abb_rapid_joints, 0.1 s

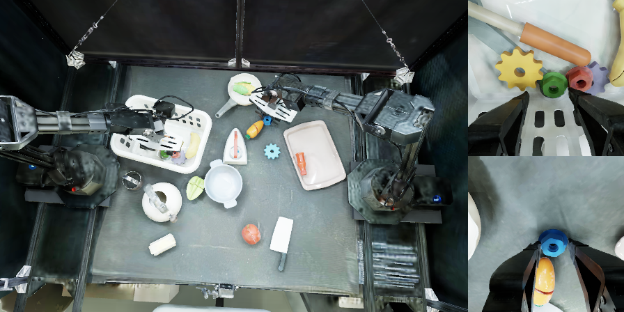R joints -34 24 10 1 55 87, 228 -111 15, 0 0 -100, -51 -86 0, 29. L joints 22 -4 44 1 51 -58, 91 230 43, 0 3 -100, -20 -98 -3, 44. Camera -164 -11 962, 26 1 -97, 5 -100 0
T_ROB_R: MoveAbsJ [-34.4,24.0,10.1,0.5,55.3,87.2], vmax, fine, tool0;
T_ROB_R: g_MoveTo 29.4;
T_ROB_L: MoveAbsJ [21.7,-3.6,43.9,0.8,51.1,-58.4], vmax, fine, tool0;
T_ROB_L: g_MoveTo 44.2;

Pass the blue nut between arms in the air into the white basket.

T_ROB_R: MoveAbsJ [-33.2,18.6,9.7,0.6,58.4,87.1], vmax, fine, tool0;
T_ROB_R: g_MoveTo 18.9;
T_ROB_L: MoveAbsJ [21.7,-8.4,40.1,0.6,59.2,-58.4], vmax, fine, tool0;
T_ROB_L: g_MoveTo 44.5;
